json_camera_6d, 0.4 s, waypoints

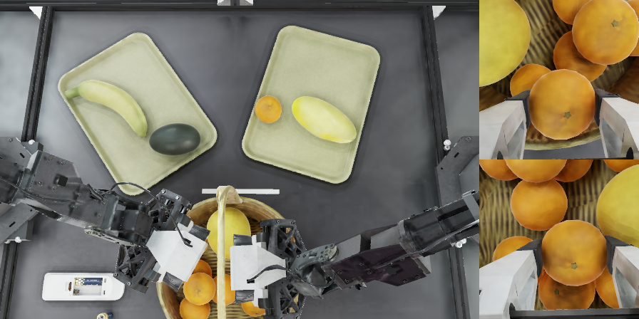R 14 187 739, -54 23 80, -2 -96 27, 46. L -98 158 740, 37 42 83, -46 86 -23, 45. Camera 839, -2 -27 -96
{"right": {"position": [0.014, 0.187, 0.739], "rotation": [-0.838, -0.127, -0.530, -0.022, -0.964, 0.266], "gripper": 0.046}, "left": {"position": [-0.098, 0.158, 0.740], "rotation": [0.808, 0.294, -0.511, -0.459, 0.858, -0.232], "gripper": 0.045}}

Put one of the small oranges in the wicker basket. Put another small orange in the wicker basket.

{"right": {"position": [0.013, 0.197, 0.741], "rotation": [-0.838, -0.121, -0.532, -0.033, -0.962, 0.271], "gripper": 0.063}, "left": {"position": [-0.094, 0.163, 0.743], "rotation": [0.799, 0.292, -0.526, -0.466, 0.853, -0.234], "gripper": 0.063}}
